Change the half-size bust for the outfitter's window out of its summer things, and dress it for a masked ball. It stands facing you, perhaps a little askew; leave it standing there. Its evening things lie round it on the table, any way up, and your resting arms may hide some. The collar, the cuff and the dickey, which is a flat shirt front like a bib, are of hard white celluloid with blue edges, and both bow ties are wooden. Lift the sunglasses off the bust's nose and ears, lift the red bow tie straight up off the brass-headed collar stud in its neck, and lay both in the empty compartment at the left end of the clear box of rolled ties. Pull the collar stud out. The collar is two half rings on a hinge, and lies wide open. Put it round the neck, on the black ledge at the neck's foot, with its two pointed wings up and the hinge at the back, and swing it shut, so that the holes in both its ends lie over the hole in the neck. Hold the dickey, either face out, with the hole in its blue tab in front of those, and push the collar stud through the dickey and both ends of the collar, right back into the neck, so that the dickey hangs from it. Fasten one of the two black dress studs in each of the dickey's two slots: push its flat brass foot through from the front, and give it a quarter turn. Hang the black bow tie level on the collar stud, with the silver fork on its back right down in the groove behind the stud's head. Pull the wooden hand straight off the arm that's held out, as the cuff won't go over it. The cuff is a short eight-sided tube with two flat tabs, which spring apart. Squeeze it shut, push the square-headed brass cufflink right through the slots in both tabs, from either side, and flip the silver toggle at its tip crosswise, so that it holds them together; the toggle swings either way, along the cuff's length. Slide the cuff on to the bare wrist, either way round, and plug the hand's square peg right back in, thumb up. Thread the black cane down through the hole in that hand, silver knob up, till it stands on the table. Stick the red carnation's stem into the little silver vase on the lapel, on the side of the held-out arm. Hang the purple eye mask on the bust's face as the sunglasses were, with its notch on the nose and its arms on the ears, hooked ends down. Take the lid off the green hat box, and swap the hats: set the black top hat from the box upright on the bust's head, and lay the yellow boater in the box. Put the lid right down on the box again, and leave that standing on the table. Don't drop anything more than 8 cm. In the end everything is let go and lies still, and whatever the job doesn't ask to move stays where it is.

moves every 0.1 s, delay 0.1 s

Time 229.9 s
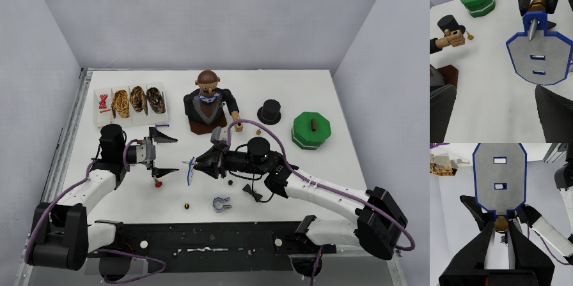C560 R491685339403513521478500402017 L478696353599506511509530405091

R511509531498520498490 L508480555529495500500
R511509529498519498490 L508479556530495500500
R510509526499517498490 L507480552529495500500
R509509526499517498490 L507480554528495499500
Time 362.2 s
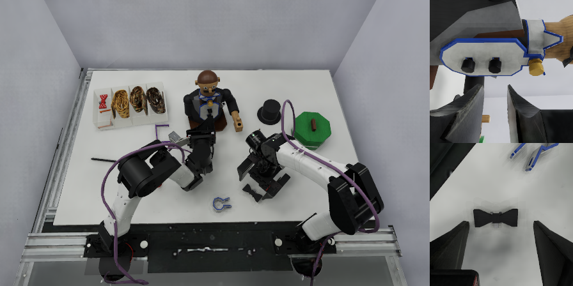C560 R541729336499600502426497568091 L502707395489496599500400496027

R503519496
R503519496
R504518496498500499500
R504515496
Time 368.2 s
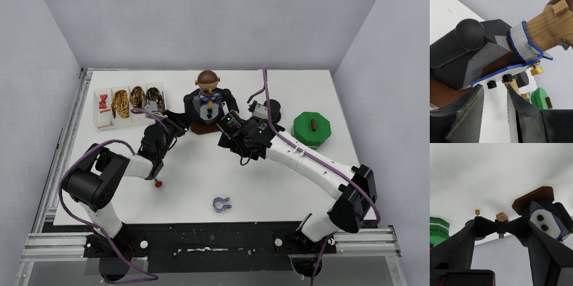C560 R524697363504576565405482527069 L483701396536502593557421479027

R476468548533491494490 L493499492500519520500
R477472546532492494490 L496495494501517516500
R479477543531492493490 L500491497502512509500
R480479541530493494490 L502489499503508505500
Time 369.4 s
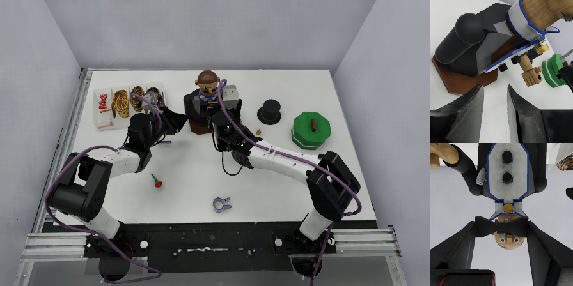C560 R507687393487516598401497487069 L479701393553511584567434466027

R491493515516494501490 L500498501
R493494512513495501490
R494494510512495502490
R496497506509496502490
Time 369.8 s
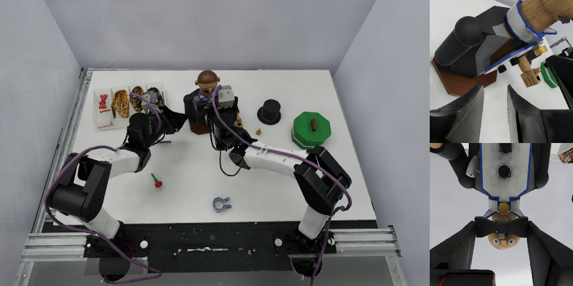C560 R504687398482506598402502482069 L479700393553511584567434466027

R498501503506497502490
R499503501504498503490
R500503500504499503490
R500503500503499503490
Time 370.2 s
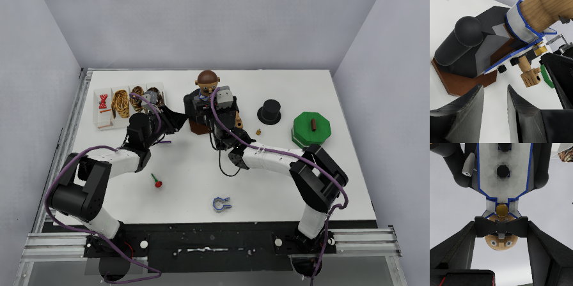C560 R503687399480503598402503480069 L479700393553511584567434466027

R500503500503499503490
R500500500503499503490
R500499500503499503490
R500500500503499503490
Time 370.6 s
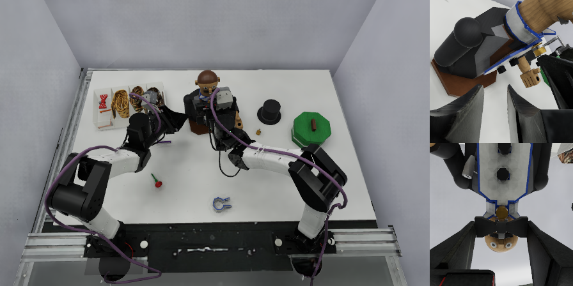C560 R503688399480503598402504480069 L479700394553510584567435465027

R500500500503499503490
R500499500503499503490
R500497501503499503490
R500495501503500503490
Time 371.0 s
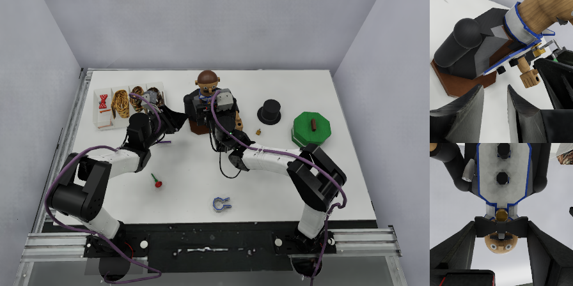C560 R503689398480502598402503480069 L479700394553510584567435465027

R501495501
R500497501
hold
hold
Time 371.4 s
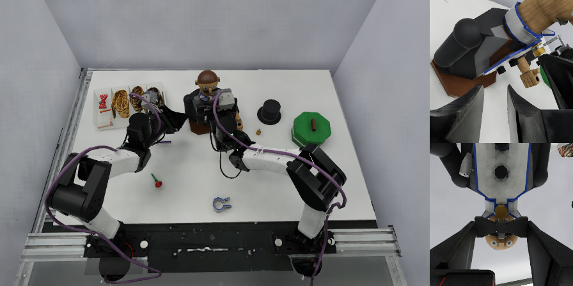C560 R503688399479499598402501479069 L479700394553510584567435465027

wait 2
R500503500
R499504500
R498505500
R497505500
R498504499
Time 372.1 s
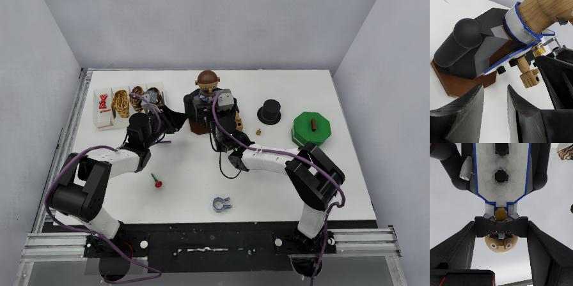C560 R503689399479500598402501479069 L479700394553510584567435465027

R498503499
R499504499
R499505498
R499504498
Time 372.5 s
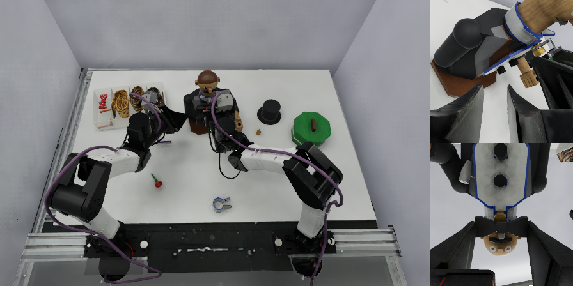C560 R503691399479500598402501479069 L479700394553510584567435465027

R499502498
R499499498
R499500498
R499500498
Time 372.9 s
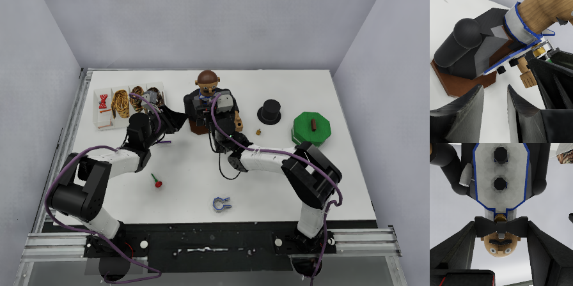C560 R503691399479500598402501479069 L479700394553510584567435465027

R499500498
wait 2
R501502499
R500503500
R500505500
R500505501
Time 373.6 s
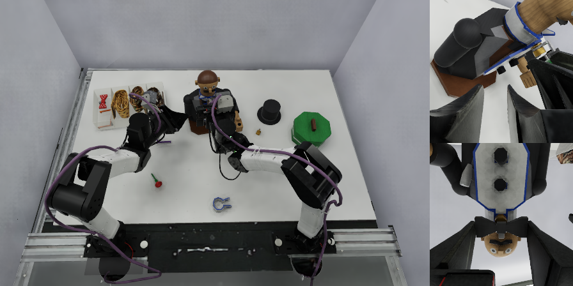C560 R503692399480499598402501480069 L479700394553510584567435465027

R500507500
R500508500
R500506500
R499502500
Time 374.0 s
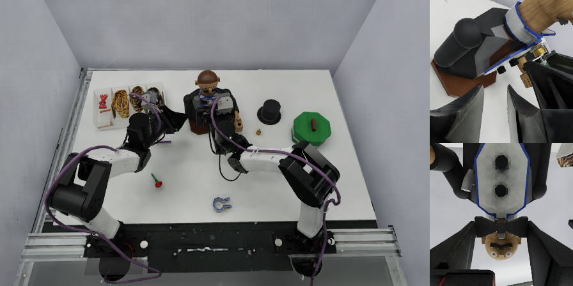C560 R503694399480500598402501480069 L479700394553510584567435465027

hold
hold
hold
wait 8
R500501500500499499514
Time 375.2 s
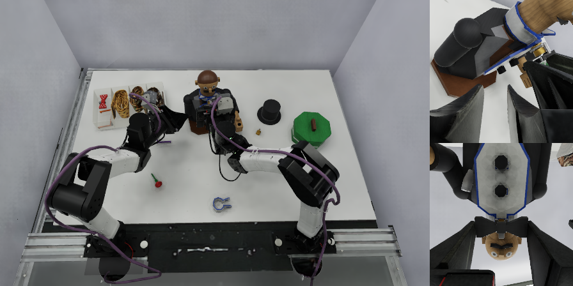C560 R503694399480499598402501480069 L479700394553510584567435465027

hold
hold
R501501500500499500492
R501500500500499500490
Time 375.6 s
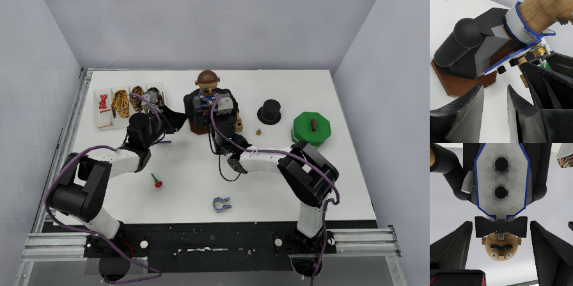C560 R503694399480499598402501480081 L479700394553510584567435465027

R500499500500499500493
R499497499
R498497499
R499497500
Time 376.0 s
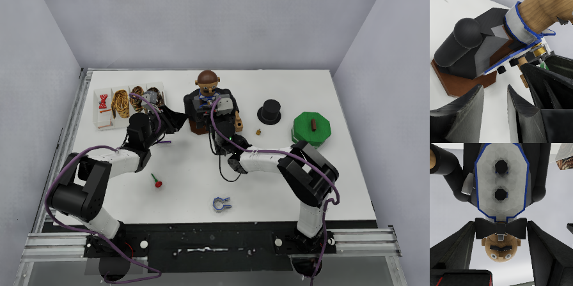C560 R503695399480500598402502480073 L479700394553510584567435465027

R500497500500500500519
R500497500500500501519
R500496496500500501514
R501496492
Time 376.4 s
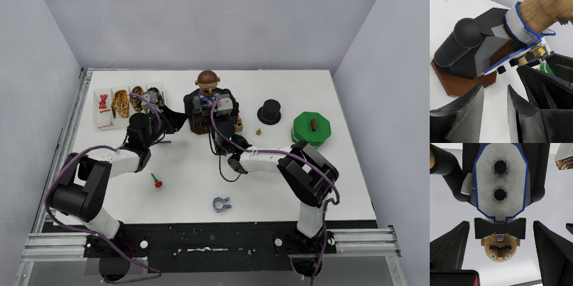C560 R503695399479500598402502479091 L479700394553510584567435465027

R503496486
R505495482
R505490482
R505487485502502503500
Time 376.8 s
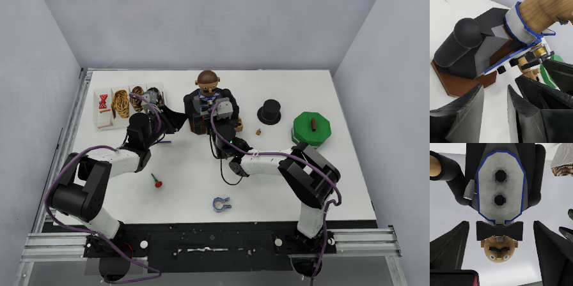C560 R503697396477502597403503477091 L479700394553510584567435465027

R506488489502503503500
R507490490502503503500
R507491490502503503500
R507489490502503503500
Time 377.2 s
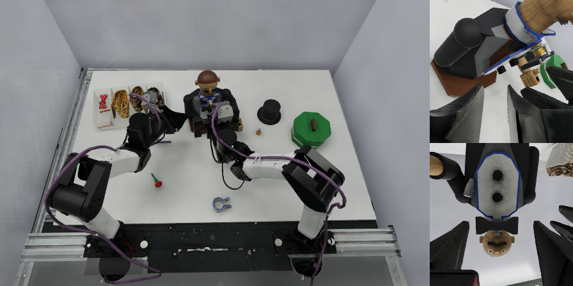C560 R503697392476503597403503476091 L479700394553510584567435465027

R507487491503504503500
R506486494503504504500
R506487497503504504500
R506487499503504504500
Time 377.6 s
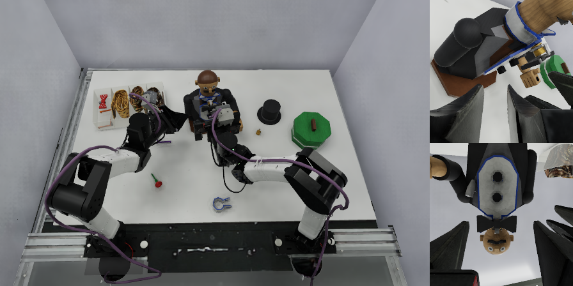C560 R503697389476503597403504476091 L479700394553510584567435465027

R505487499503503504500
R505487499503503504500
R505488499503503504500
R504488499503503503500
